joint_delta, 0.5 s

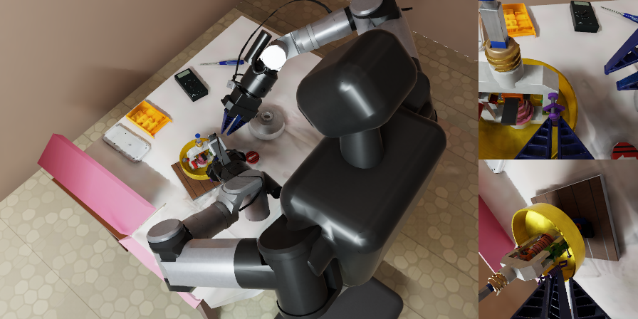R joints -79 -70 87 -97 -127 31 -36, 418 -89 158, 22 62 -76, -53 -58 -62, 21. L joints -62 38 -90 -119 -11 74 -14, 403 -25 120, 79 -35 -50, -33 -93 13, 8. Camera -42 415 1153, 32 -39 -86, -78 -62 -1

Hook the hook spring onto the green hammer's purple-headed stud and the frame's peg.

R500500500500500500500499 L513495489520478481489492
